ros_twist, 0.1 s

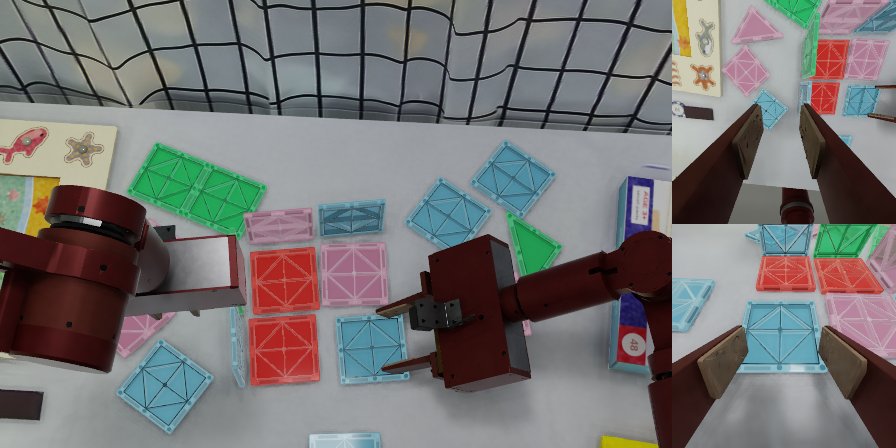R 419 -81 22, -10 77 -64, 99 13 0, 55. L 398 128 166, 14 2 -99, 15 -99 0, 27. Camera 149 -34 917, 41 2 -91, 6 -100 0

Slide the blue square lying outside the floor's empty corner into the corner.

right_twist: {linear: {x: 0.005, y: 0.021, z: 0.002}, angular: {x: 0.00, y: 0.00, z: 0.00}}
right_gripper: {position: 0.055}
left_twist: {linear: {x: 0.000, y: 0.000, z: 0.000}, angular: {x: 0.00, y: 0.00, z: 0.00}}
left_gripper: {position: 0.027}
